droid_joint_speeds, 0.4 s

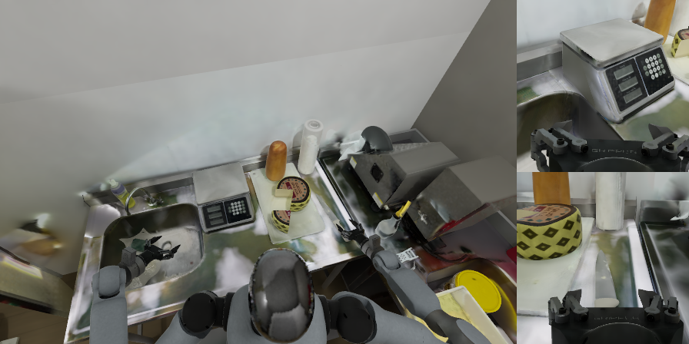R joints -114 15 46 107 64 3 -9, 482 -376 68, 84 35 -41, 38 -92 0, 76. L joints 142 -53 -113 -121 -53 34 53, 298 458 215, 75 -33 -57, -38 -92 2, 102. Camera -118 32 1232, 63 4 -78, 3 -100 -2

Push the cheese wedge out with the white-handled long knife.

[-0.24, 0.14, 0.42, 0.12, -0.03, -0.20, -0.09, 0.10, 0.00, 0.00, 0.00, 0.00, 0.00, 0.00, 0.00, 0.00]
